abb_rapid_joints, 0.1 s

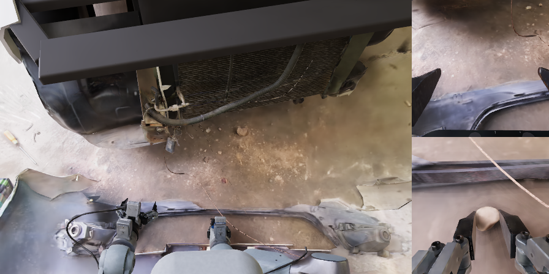R joints -40 66 -56 80 78 6 56, 385 -61 10, 59 -2 -81, -3 -100 0, 27. L joints 91 -75 -30 -116 -10 31 2, 428 224 230, 81 -10 -58, -15 -99 -3, 101. Camera 28 5 1472, 47 -2 -88, -3 -100 0
T_ROB_R: MoveAbsJ [-40.2,66.2,-56.5,79.7,77.9,6.3,55.9], vmax, fine, tool0;
T_ROB_R: g_MoveTo 26.6;
T_ROB_L: MoveAbsJ [91.1,-74.7,-29.5,-115.6,-10.2,30.8,1.5], vmax, fine, tool0;
T_ROB_L: g_MoveTo 101.4;

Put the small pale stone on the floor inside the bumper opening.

T_ROB_R: MoveAbsJ [-40.2,66.5,-56.2,79.0,78.1,6.5,55.8], vmax, fine, tool0;
T_ROB_R: g_MoveTo 42.1;
